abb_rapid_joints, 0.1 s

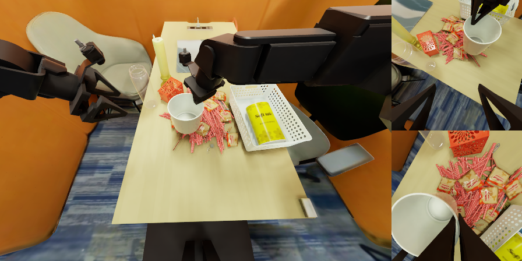R joints -82 21 92 -111 -92 -49 66, 514 9 140, 14 23 -96, 65 -76 -9, 5. L joints 67 -75 -73 119 82 -18 -50, 464 226 187, 29 -55 -79, -88 -47 1, 81. Torso joints 120. Base. Camera 221 24 443, 51 -2 -86, -2 -100 1
T_ROB_R: MoveAbsJ [-82.4,20.6,92.2,-110.8,-91.7,-49.4,65.8], vmax, fine, tool0;
T_ROB_R: g_MoveTo 4.9;
T_ROB_L: MoveAbsJ [67.3,-74.7,-73.3,119.3,82.0,-18.0,-50.1], vmax, fine, tool0;
T_ROB_L: g_MoveTo 81.4;
Set_torso [120.0];
Set_base [0.0,0.0,0.0];

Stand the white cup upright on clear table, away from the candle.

T_ROB_R: MoveAbsJ [-82.4,20.6,92.6,-114.8,-91.2,-47.8,65.9], vmax, fine, tool0;
T_ROB_R: g_MoveTo 0.0;
T_ROB_L: g_MoveTo 81.6;
